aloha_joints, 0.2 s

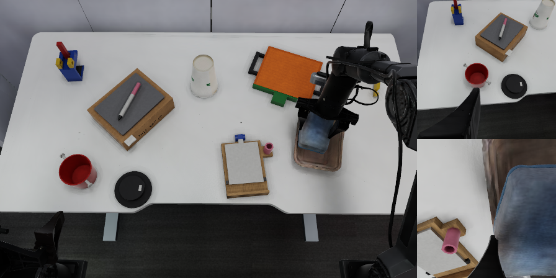R joints 4 132 -82 6 57 19, 359 -267 97, -24 7 -97, -34 -94 2, 68. L joints 1 -3 -28 -4 72 3, 90 288 355, 76 -8 -64, -8 -100 3, 100. Camera 10 -2 857, 39 2 -92, 1 -100 -1
[0.014, -0.053, -0.489, -0.062, 1.260, 0.045, 1.00, 0.067, 2.312, -1.433, 0.100, 0.993, 0.339, 0.68]

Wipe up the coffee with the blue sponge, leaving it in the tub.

[0.014, -0.053, -0.489, -0.062, 1.260, 0.045, 1.00, 0.019, 2.348, -1.397, 0.066, 0.962, 0.168, 0.61]
